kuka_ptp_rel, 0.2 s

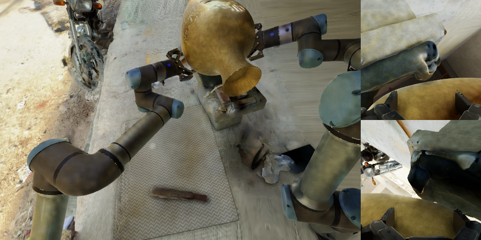R joints 64 -75 96 -130 -22 -109, 708 -387 383, 50 79 -36, -77 22 -60, 88. L joints 46 -41 56 -179 -112 40, 719 -168 366, 39 -88 -27, 83 20 53, 87. Camera -9 -1 925, 60 -4 -80, -25 -96 -14

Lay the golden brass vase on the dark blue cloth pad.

R: PTP_REL {A1 0.06, A2 0.44, A3 0.19, A4 -0.64, A5 0.20, A6 -0.16}
R: GRIP(87.5)
L: PTP_REL {A1 0.01, A2 0.15, A3 0.27, A4 -0.37, A5 0.03, A6 0.10}
L: GRIP(87.0)
